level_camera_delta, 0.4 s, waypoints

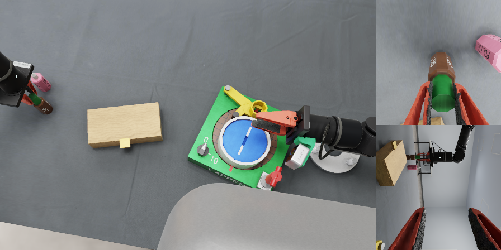R 152 585 208, -99 0 15, 0 -100 0, 43. L -397 705 308, 0 100 0, 18 0 98, 19. Camera 787, 0 95 32, 100 0 0

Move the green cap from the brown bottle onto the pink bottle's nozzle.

R500500500500500500501 L500480500500500500486
